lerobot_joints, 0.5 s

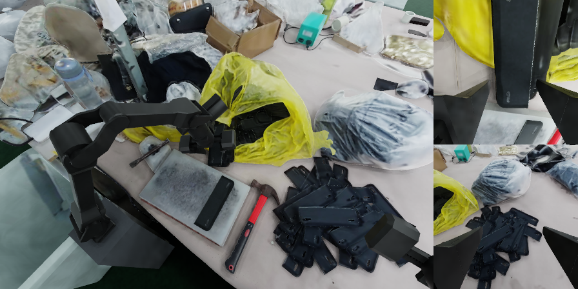R joints 0 69 74 -44 -1 0, 350 -306 290, 78 1 -63, 2 -100 0, 86. L joints -16 114 78 -40 9 -48, 400 171 37, 21 -22 -95, 48 -82 30, 66. Camera 106 -46 681, 43 30 -85, 57 -82 0
{"right_j1.pos": 0.3, "right_j2.pos": 69.0, "right_j3.pos": 73.6, "right_j4.pos": -43.9, "right_j5.pos": -0.5, "right_j6.pos": -0.2, "right_grip.pos": 100, "left_j1.pos": -15.6, "left_j2.pos": 113.6, "left_j3.pos": 78.5, "left_j4.pos": -39.6, "left_j5.pos": 9.0, "left_j6.pos": -47.5, "left_grip.pos": 77}

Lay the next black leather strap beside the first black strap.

{"right_j1.pos": 0.3, "right_j2.pos": 69.0, "right_j3.pos": 73.6, "right_j4.pos": -43.9, "right_j5.pos": -0.5, "right_j6.pos": -0.2, "right_grip.pos": 100, "left_j1.pos": -15.2, "left_j2.pos": 114.7, "left_j3.pos": 79.0, "left_j4.pos": -39.7, "left_j5.pos": 10.1, "left_j6.pos": -46.6, "left_grip.pos": 52}
